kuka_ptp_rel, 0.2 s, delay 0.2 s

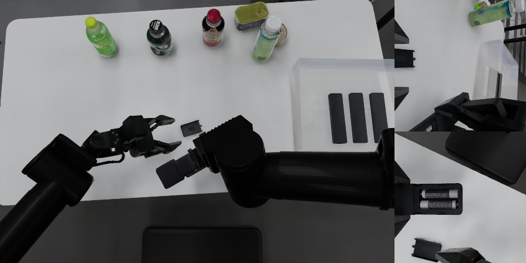R joints -78 -22 109 -101 -10 51 53, 390 -22 108, 0 3 -100, 86 50 1, 38. L joints -24 38 -48 -83 21 7 -39, 453 78 94, 26 -81 -53, -96 -29 -2, 56. Camera 304 1 853, 20 2 -98, 1 -100 -2

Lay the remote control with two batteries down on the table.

R: PTP_REL {A1 2.55, A2 1.45, A3 0.68, A4 4.48, A5 0.62, A6 -2.38, A7 -1.50}
R: GRIP(19.6)
L: PTP_REL {A1 -0.25, A2 -0.41, A3 -0.14, A4 0.76, A5 -0.04, A6 -0.29, A7 -0.06}
L: GRIP(56.3)
